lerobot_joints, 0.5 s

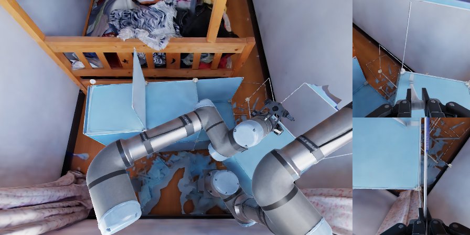R joints -147 -91 -63 -115 89 -91, 133 -772 1132, -1 -3 -100, 55 -84 2, 5. L joints -155 -109 -75 -38 95 -17, 239 -464 1079, 40 -64 -65, -75 -64 17, 19. Camera -31 -54 1786, 37 -1 -93, -2 -100 0
{"right_j1.pos": -147.4, "right_j2.pos": -91.0, "right_j3.pos": -63.3, "right_j4.pos": -114.6, "right_j5.pos": 88.6, "right_j6.pos": -91.0, "right_grip.pos": 6, "left_j1.pos": -154.9, "left_j2.pos": -108.9, "left_j3.pos": -74.6, "left_j4.pos": -37.5, "left_j5.pos": 95.0, "left_j6.pos": -17.4, "left_grip.pos": 22}

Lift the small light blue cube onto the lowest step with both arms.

{"right_j1.pos": -147.0, "right_j2.pos": -98.4, "right_j3.pos": -59.6, "right_j4.pos": -115.5, "right_j5.pos": 93.3, "right_j6.pos": -86.7, "right_grip.pos": 0, "left_j1.pos": -150.6, "left_j2.pos": -116.9, "left_j3.pos": -59.9, "left_j4.pos": -48.7, "left_j5.pos": 91.6, "left_j6.pos": -8.9, "left_grip.pos": 0}
